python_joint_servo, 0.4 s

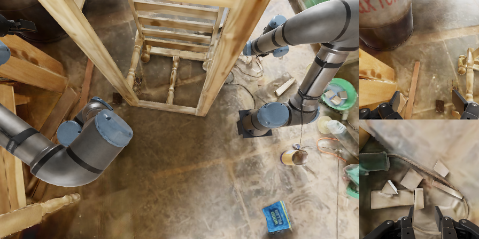R joints -88 -119 -128 -23 90 43, 469 -575 99, 1 0 -100, -65 -76 0, 39. L joints -45 -54 -110 -85 70 41, 378 522 605, 48 -1 -88, 0 -100 2, 88. Camera -151 -25 1229, 20 -1 -98, -10 -100 -1
right.servo_j([-1.532, -2.083, -2.228, -0.400, 1.570, 0.747])
right.gripper.move(0.039)
left.servo_j([-0.778, -0.943, -1.925, -1.492, 1.217, 0.717])
left.gripper.move(0.088)

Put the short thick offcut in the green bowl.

right.servo_j([-1.515, -2.093, -2.215, -0.409, 1.570, 0.780])
